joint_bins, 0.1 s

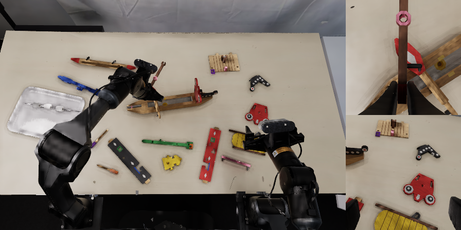R joints -1 44 -28 3 32 -12, 232 -290 207, 76 0 -65, 12 -98 13, 94. L joints -29 113 -84 1 48 -4, 397 83 102, 28 -14 -95, -42 -91 1, 8. Camera 7 2 933, 34 -2 -94, 0 -100 2

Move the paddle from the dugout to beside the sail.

131 132 125 125 128 123 244 136 128 133 120 124 149 0
